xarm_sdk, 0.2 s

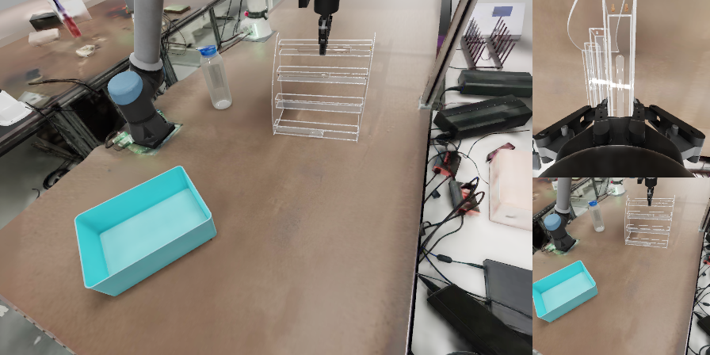R 605 352 261, -1 0 -100, -16 99 0, 40. Camera 840 -540 661, -34 56 -76, 91 41 -11
arm.set_servo_cartesian([605.2, 351.7, 260.7, 179.8, -0.4, -170.7])
arm.set_gripper_position(395)

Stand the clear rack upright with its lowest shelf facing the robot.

arm.set_servo_cartesian([605.5, 351.8, 275.1, 179.8, -0.3, -170.8])
arm.set_gripper_position(0)
